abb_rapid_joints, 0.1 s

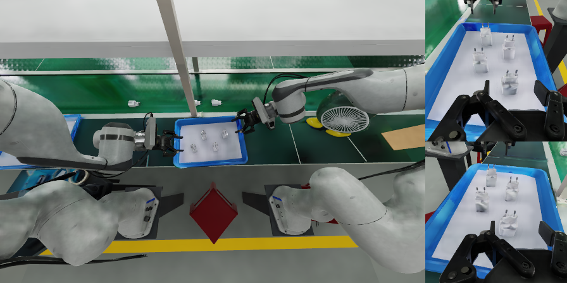R joints 119 -45 -113 -143 35 147 46, 398 -124 105, -18 85 -49, 98 21 2, 72. L joints -32 -1 24 -167 -97 124 -17, 292 169 108, 11 -86 -50, -99 -13 0, 72. Camera 70 9 723, 36 -1 -93, -2 -100 0
T_ROB_R: MoveAbsJ [119.2,-45.4,-112.6,-143.4,34.6,147.3,46.5], vmax, fine, tool0;
T_ROB_R: g_MoveTo 72.3;
T_ROB_L: MoveAbsJ [-31.9,-1.2,24.4,-167.3,-97.1,123.6,-16.6], vmax, fine, tool0;
T_ROB_L: g_MoveTo 72.1;

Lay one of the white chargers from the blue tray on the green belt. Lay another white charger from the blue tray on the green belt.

T_ROB_R: MoveAbsJ [118.9,-44.0,-112.7,-144.5,35.4,147.9,47.4], vmax, fine, tool0;
T_ROB_R: g_MoveTo 71.6;
T_ROB_L: MoveAbsJ [-32.5,-0.9,24.4,-168.3,-98.6,124.4,-15.6], vmax, fine, tool0;
T_ROB_L: g_MoveTo 71.7;
